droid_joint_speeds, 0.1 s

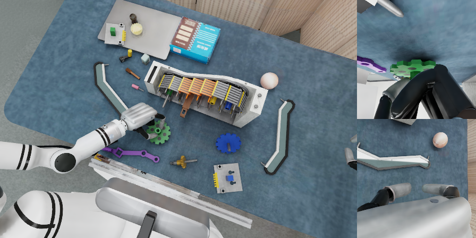R joints -22 -74 54 -93 59 -45 192, 350 -408 218, 44 40 -80, 88 -1 47, 16, tips 3 100 117, -8 118 144, -14 81 85, -30 80 74, -46 82 66. L joints -7 -94 -12 -101 80 40 30, 245 103 39, -22 -73 -65, 96 -28 -1, 19, tips 7 98 120, 27 116 143, 22 86 74, 40 82 70, 57 84 62. Camera 138 -5 751, 24 8 -97, 33 -94 1

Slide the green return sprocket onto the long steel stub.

[0.00, 0.00, 0.00, 0.00, 0.00, 0.00, 0.00, 0.78, 0.000, 0.000, 0.000, 0.000, 0.000, 0.000, 0.000, 0.000, 0.000, 0.000, 0.000, 0.000, 0.000, 0.000, 0.000, -0.01, 0.03, -0.01, -0.04, -0.03, 0.00, 0.03, 1.00, 0.000, 0.000, 0.000, 0.000, 0.000, 0.000, 0.000, 0.000, 0.000, 0.000, 0.000, 0.000, 0.000, 0.000, 0.000]
